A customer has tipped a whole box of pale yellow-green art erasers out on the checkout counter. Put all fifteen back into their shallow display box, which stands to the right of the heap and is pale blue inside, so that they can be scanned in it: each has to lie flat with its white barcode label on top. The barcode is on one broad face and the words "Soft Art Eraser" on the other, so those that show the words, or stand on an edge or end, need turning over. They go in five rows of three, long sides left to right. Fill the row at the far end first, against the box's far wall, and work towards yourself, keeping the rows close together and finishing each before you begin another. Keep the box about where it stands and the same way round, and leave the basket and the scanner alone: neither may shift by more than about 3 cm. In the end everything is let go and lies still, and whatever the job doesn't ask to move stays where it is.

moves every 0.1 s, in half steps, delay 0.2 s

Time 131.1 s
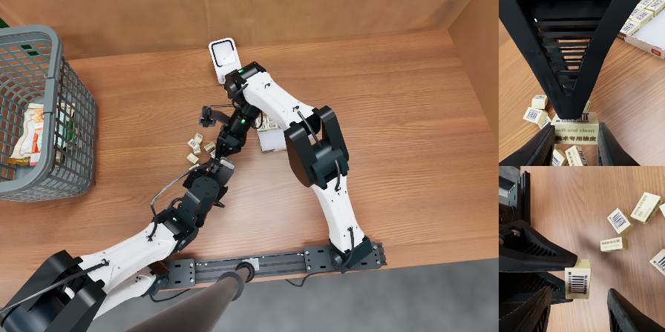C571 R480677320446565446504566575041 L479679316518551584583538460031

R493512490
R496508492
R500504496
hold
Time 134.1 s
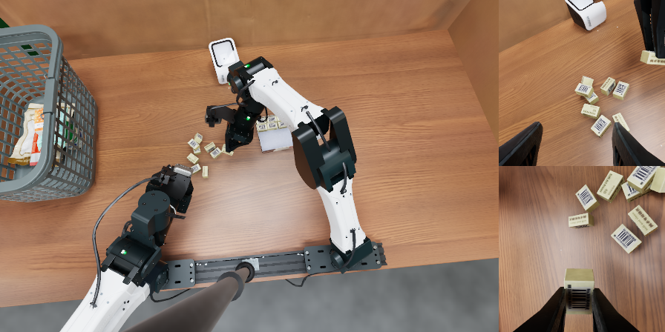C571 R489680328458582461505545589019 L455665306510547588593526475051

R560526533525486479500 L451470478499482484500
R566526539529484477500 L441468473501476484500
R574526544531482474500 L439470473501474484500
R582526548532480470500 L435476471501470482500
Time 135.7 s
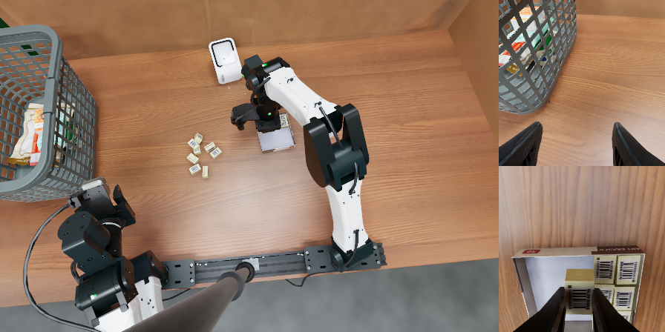C571 R515691348498600498487502599019 L418655291463548579592507538051

R506506494502490490500 L490514496497494488500
R506506494502492492500 L496510498497496490500
R506506494502492492500 L500504504500500490500
R506506494502494494500 L498500506502500490500
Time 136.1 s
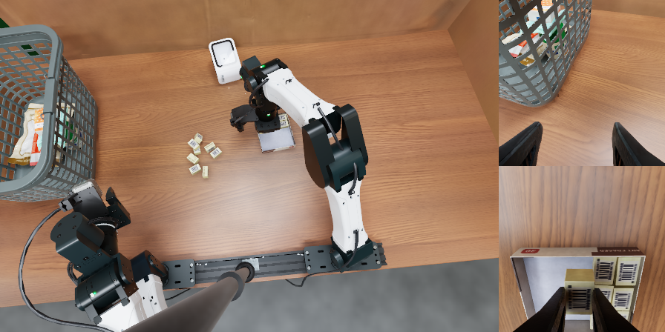C571 R514691348500600499485501599019 L415656290460550577590505543051

R506504494500496494500 L496496506504498490500
R504502498 L500496508504500492500
L502500506502502492500
L504504504500502492500
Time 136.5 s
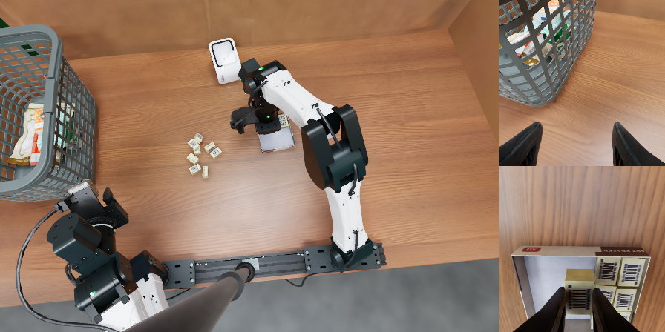C571 R515692348502600499483501598019 L414655290460549577589503545051

L504504504498502492500
L504504506498502494500
L504504506498502494500
L504506504
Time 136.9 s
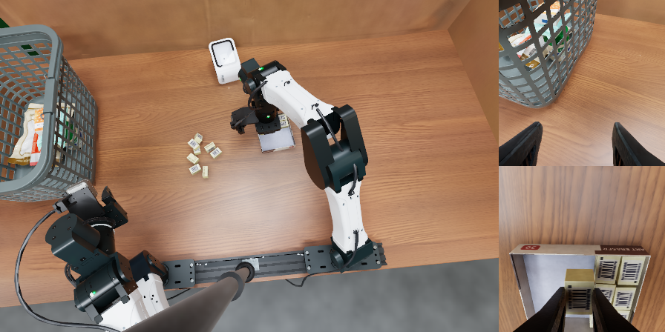C571 R515692348503600500482501598019 L414655290460549577589501545051

L502502502
hold
hold
hold
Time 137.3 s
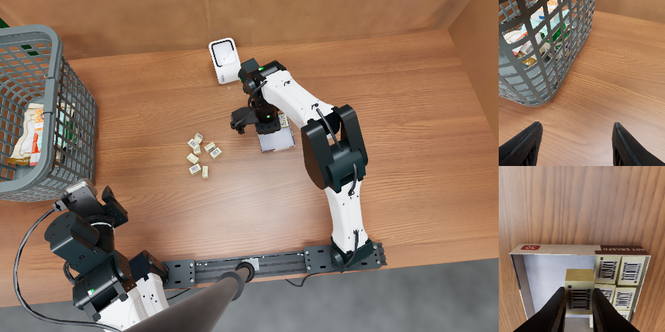C571 R515692348503600500482501598019 L415655291462550577590500544051

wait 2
R500510498
R502520496496500498500
R504526492492500496500
R506532490492500496500
R506538490490500496500
R507538488490500496500
R506536490490500496500
R506532490492500496500
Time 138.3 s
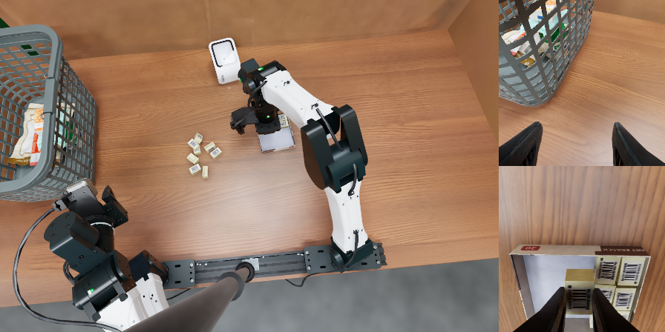C571 R515692347503600499482501598019 L415655291462550578590500544051

R506530490492500496500
R506530490492500496500
R506530490492500496500
R504526492492500496500
R504518494
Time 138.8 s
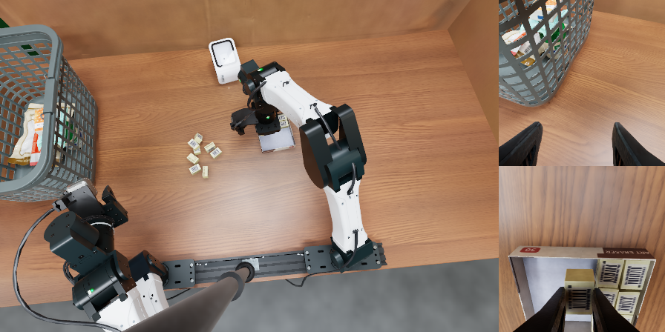C571 R515694347504600498482503598019 L415655291462550578590500544051

R498508502500500500500
R492500510506500502500
R489500511506498504500
R490500509506500504500
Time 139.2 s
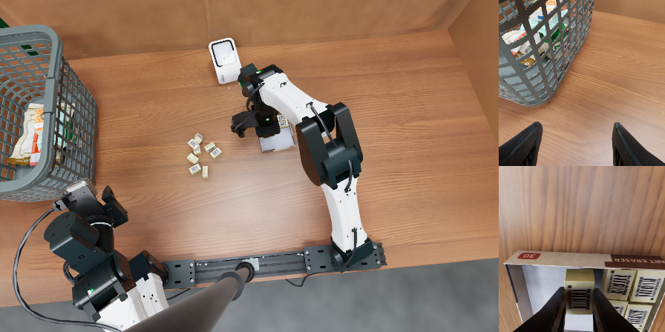C571 R515697347504600496482504598019 L415655291462550578590500544051

R494498504
hold
hold
hold
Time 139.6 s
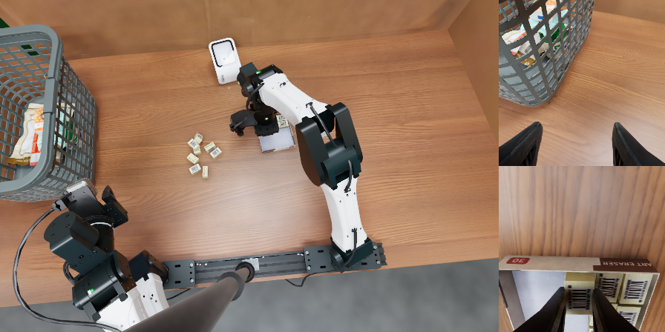C571 R514697348503600499482502598019 L415655291462550578590500544051

R498498500502500500514
R500496502502500500508
R500496502
R500496502
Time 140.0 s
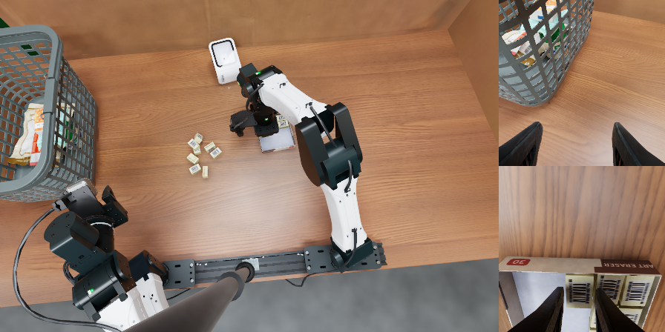C571 R514697348503600499482502598030 L415655291462550578590500544051

R500494502
R500496502
R500496502
R496468508504500502500
R493440512508500504500
R487424511510500504506
R479412511514500505506
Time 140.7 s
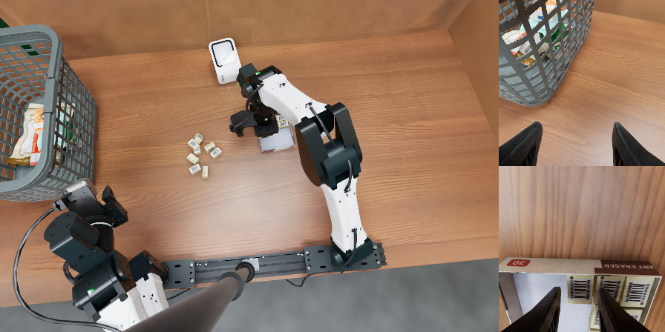C571 R515697347504600497482503598028 L415655291462550578590500544051

R456434496514494503500
R439462479512490501500
R437484471508490498500
R435492471508490498500
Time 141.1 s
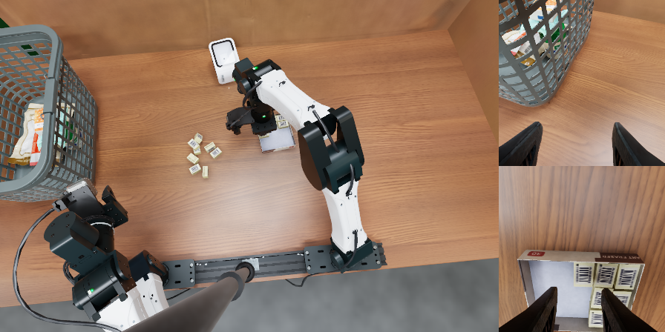C571 R509689345504600501477500597032 L415655291462550578590500544051

R433498475508492498500
R427502476508490500500
R439504485506492500500
R437506485506492500500
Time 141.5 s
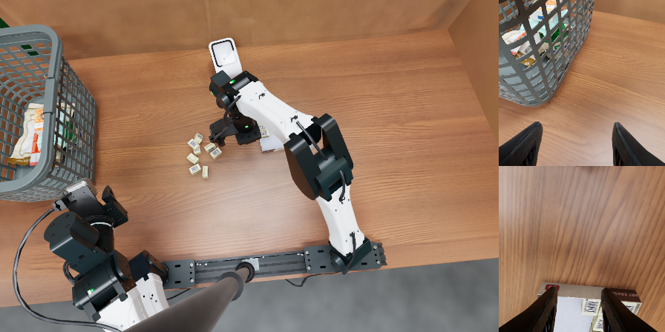C571 R498689338505600503469498595033 L415655291462550578590500544051

R435512481504492498500
R425516472504490496500
R439514477502492496500
R441512477504494498500
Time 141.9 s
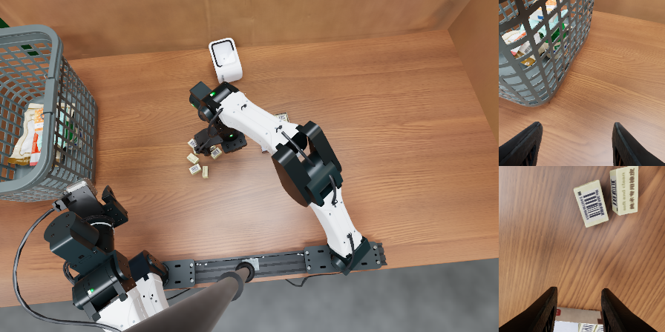C571 R487690334504600507462495592033 L415655291462550578590500544051

R439508475504494498500
R427506470506492498500
R441506475504494498500
R441510475504494498500
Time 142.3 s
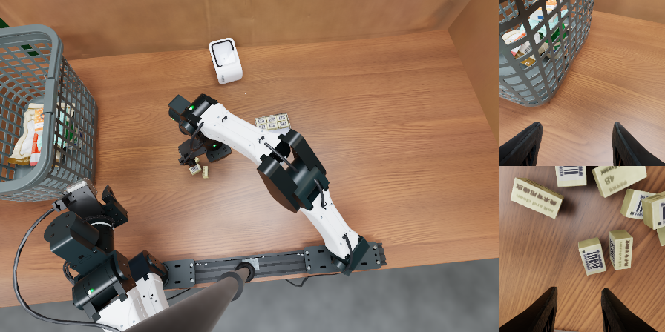C571 R476691328504599509456493589033 L415655291462550578590500544051

R445510479506496498500
R443512481506496500500
R447512477504496498500
R463510486
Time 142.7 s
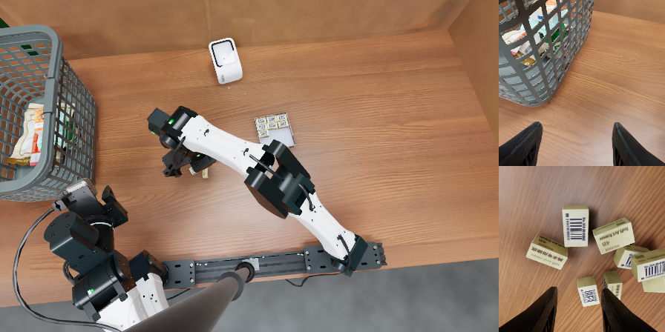C571 R466691323503599512451491586033 L415655291462550578590500544051

R470512499506502500500
R474514503506504502500
R476514503506504502500
R474516503506502502500
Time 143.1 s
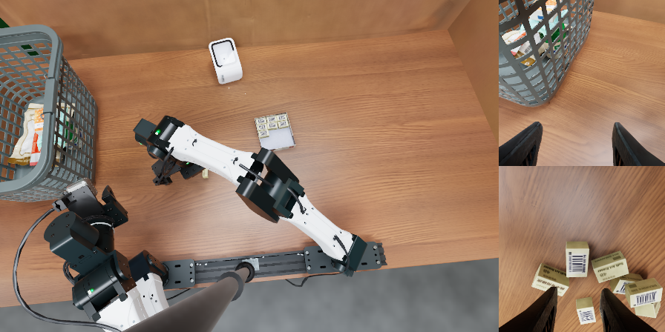C571 R462692320503599513449490585033 L415655291462550578590500544051

R474514503506502502500
R476514503504502502500
R480512505
R488506503504504502500
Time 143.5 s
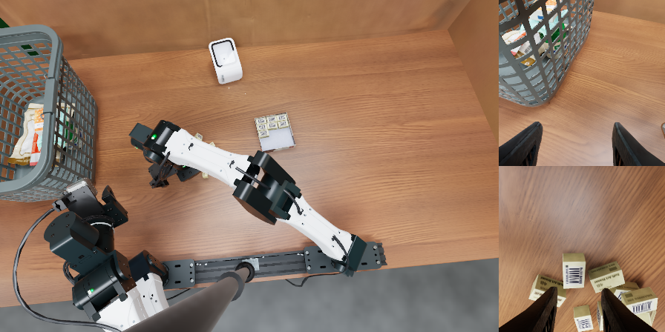C571 R459693319502599515449488585033 L415655291462550578590500544051

R496500502504504502500
hold
hold
R500494502
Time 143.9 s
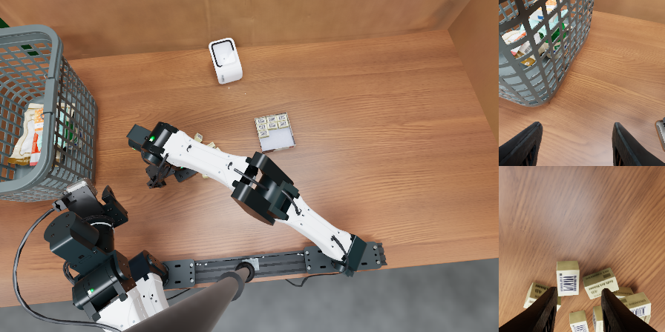C571 R458694319501599516449487585033 L415655291462550578590500544051

R500494502
R498494502
R498494500
R498492500
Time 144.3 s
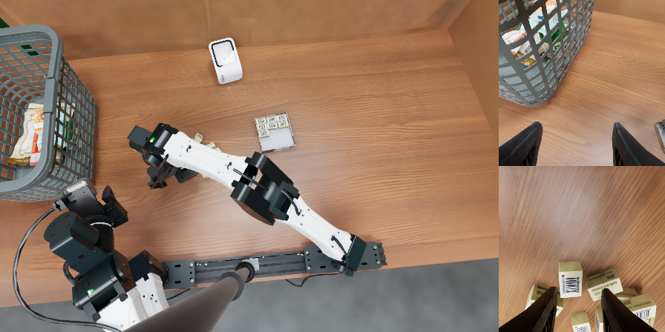C571 R458694320502599517450486586033 L415655291462550578590500544051

R498492500
R498494502
R500494502
R500494502
R500494502
R500494502
R500494502
hold
